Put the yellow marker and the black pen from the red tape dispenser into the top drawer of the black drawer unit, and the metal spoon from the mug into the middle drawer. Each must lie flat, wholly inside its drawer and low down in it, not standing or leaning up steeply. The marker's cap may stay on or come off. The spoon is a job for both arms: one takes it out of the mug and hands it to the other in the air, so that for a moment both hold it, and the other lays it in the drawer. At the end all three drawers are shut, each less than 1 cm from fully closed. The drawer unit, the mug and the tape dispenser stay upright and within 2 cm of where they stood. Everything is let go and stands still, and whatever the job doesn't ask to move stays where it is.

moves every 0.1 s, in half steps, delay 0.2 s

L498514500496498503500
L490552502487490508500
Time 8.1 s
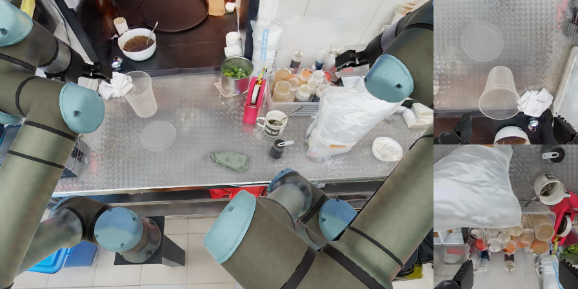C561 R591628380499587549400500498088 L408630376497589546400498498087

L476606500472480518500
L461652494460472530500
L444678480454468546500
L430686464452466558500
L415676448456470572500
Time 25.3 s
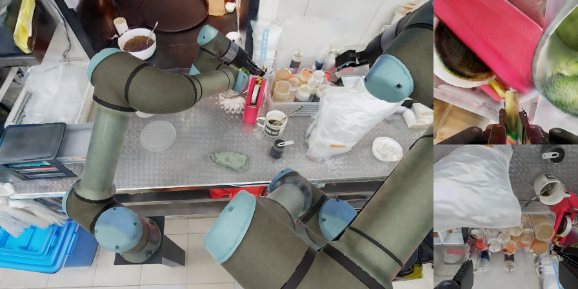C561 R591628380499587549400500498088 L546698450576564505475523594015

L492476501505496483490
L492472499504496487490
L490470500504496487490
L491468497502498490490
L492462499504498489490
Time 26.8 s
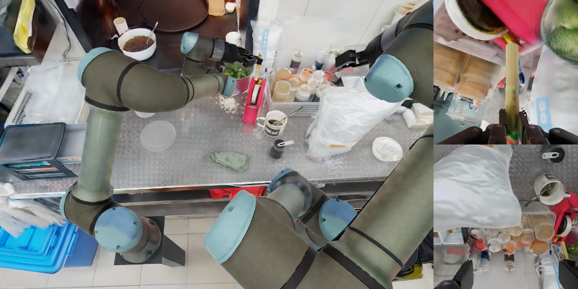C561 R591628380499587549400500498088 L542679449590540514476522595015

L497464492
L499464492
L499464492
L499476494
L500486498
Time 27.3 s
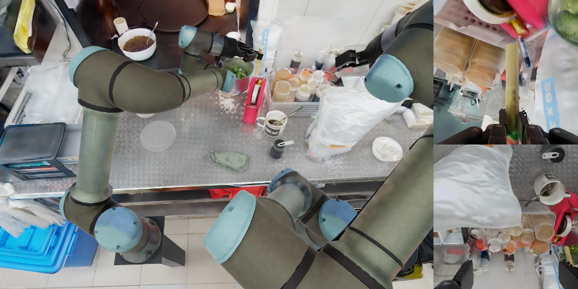C561 R591628380499587549400500498088 L541672448591540514476522595015

L500494500
L500496500
L500494500
L500494500
L500494500
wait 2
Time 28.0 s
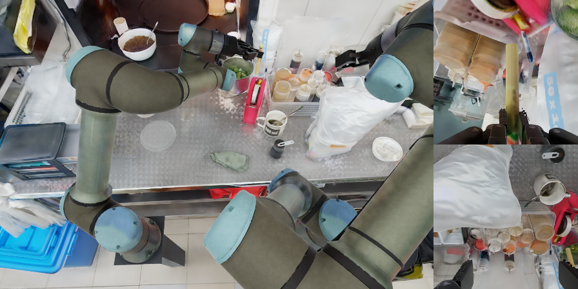C561 R591628380499587549400500498088 L541670447591540514476522595015

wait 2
L490496502498496502490
L460484506493490505490
L413472511483480511490
L364460509476470516490
L321454497469460521490
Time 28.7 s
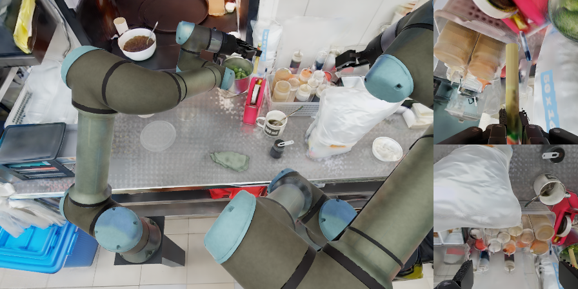C561 R591628380499587549400500498088 L537667448589542516472524593015

L290456476465454524490
L263464450461450524490
L250476417459446525490
L245490386455444525490
L253506358455446525490
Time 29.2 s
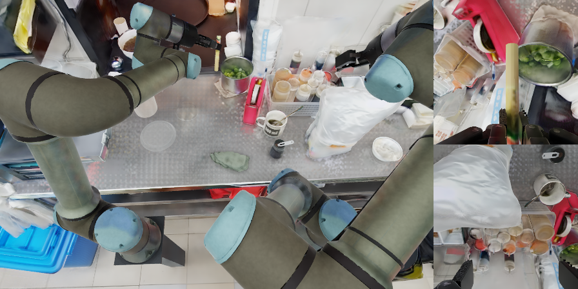C561 R591628380499587549400500498088 L493658443572562530439538570015

L270520337457448523490
L297532329463452522490
L328538332467456519490
L364540351472466516490
L401534382478474512490
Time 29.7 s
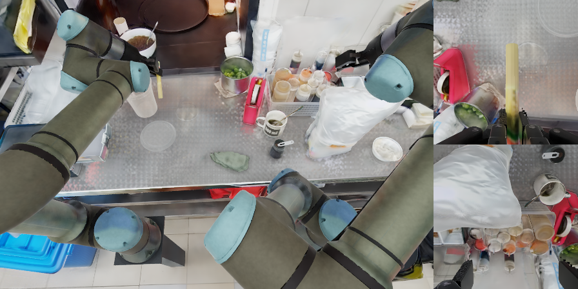C561 R591628380499587549400500498088 L440660409545584531411539525015

L442524424485484506490
L477512467492492503490
L495506491
L500504498
L500504498
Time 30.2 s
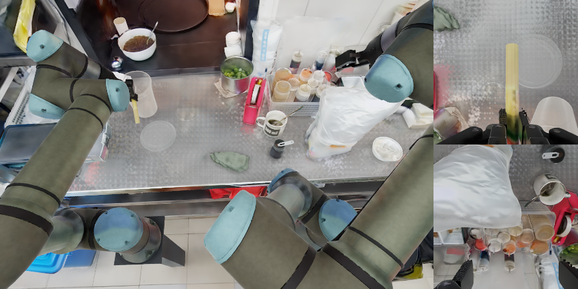C561 R591628380499587549400500498088 L423665389535590526406535505015

L500504498
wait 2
L474512500492492503490
L408538494478474512490
L322566477457450521490
L265580443440434528490
L255576408433432527490
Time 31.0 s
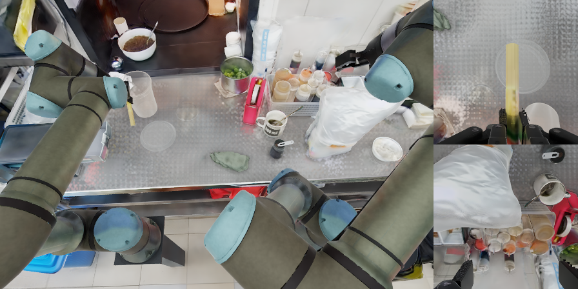C561 R591628380499587549400500498088 L418668389531592522405532498015

L291558395441442523490
L362534416460462514490
L437512459481482507490
L484502490496496501490
hold
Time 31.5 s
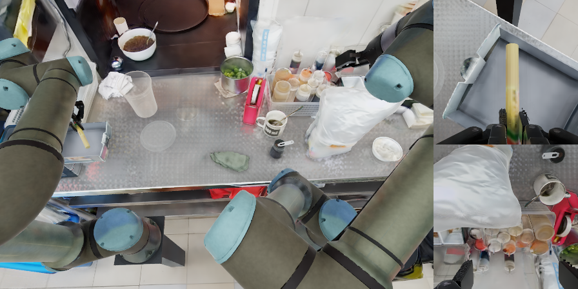C561 R591628380499587549400500498088 L369683370510599486416501447015

hold
hold
hold
L500510502
L500522502
L500534500
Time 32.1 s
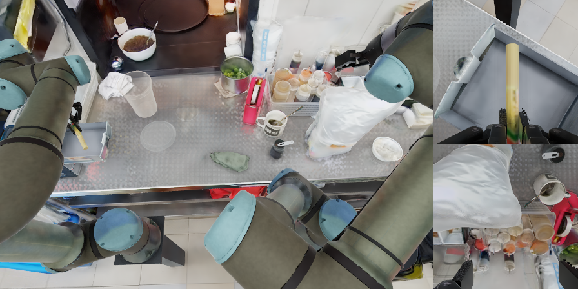C561 R591628380499587549400500498088 L368684370510598486416500446015

L500530500
L500528500
L500530500
L500534500
L500528500
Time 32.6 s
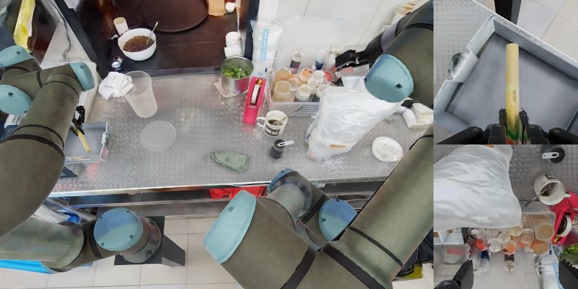C561 R591628380499587549400500498088 L368690370510599486416500446015

L500522500
L502520500
L500522500
L500522500
L500520500
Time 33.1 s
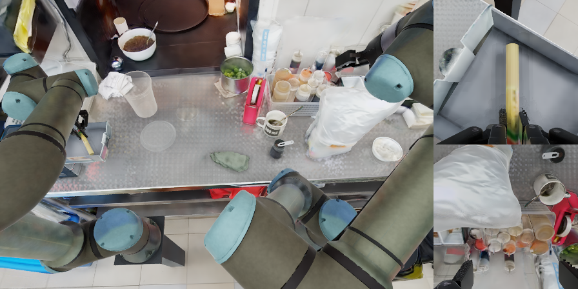C561 R591628380499587549400500498088 L368695370510599486416500446015

L502514498
L500506500
L500502500498500500514
L500500502500500500513
L500500500500500500513
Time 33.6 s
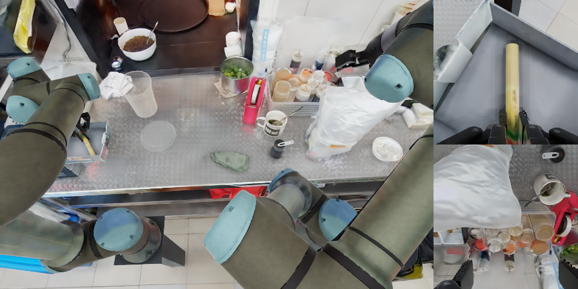C561 R591628380499587549400500498088 L368698369510599486416500446015

hold
hold
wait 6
L500488500
L500476500
L500466502
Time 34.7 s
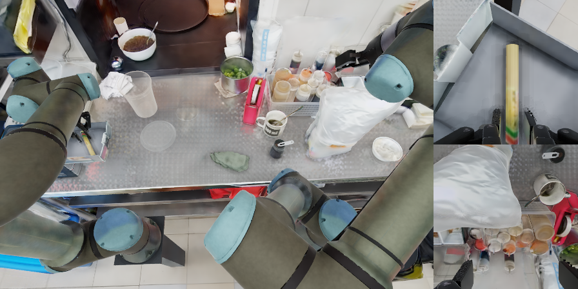C561 R591628380499587549400500498088 L368698370510598485416500446028

L500468502
L500468502
L500468500
L500468500
L500468500
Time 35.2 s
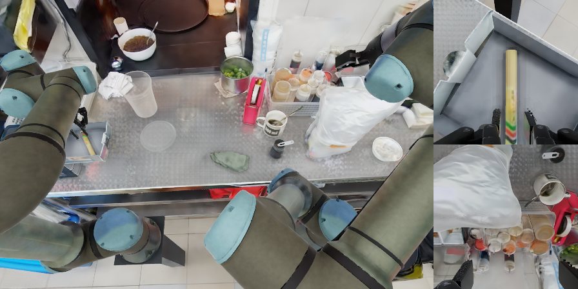C561 R591628380499587549400500498088 L368692370510598485416500446028

L500468502
L500466502
L500474502
L500474500
L500472500
